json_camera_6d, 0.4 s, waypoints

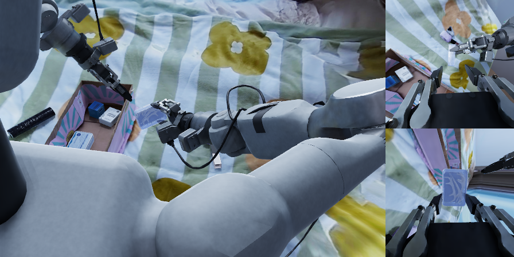R -99 -43 1132, -61 -21 77, -30 -83 -47, 53. L -177 -86 1077, 57 62 54, 47 30 -83, 54. Camera 1006, 1 -66 -75
{"right": {"position": [-0.099, -0.043, 1.132], "rotation": [-0.737, 0.514, -0.439, -0.301, -0.831, -0.468], "gripper": 0.053}, "left": {"position": [-0.177, -0.086, 1.077], "rotation": [0.674, -0.729, 0.120, 0.471, 0.299, -0.830], "gripper": 0.054}}

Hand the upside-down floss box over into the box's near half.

{"right": {"position": [-0.100, -0.043, 1.132], "rotation": [-0.737, 0.516, -0.438, -0.302, -0.830, -0.469], "gripper": 0.040}, "left": {"position": [-0.136, -0.047, 1.118], "rotation": [0.691, -0.717, 0.092, 0.439, 0.316, -0.841], "gripper": 0.053}}
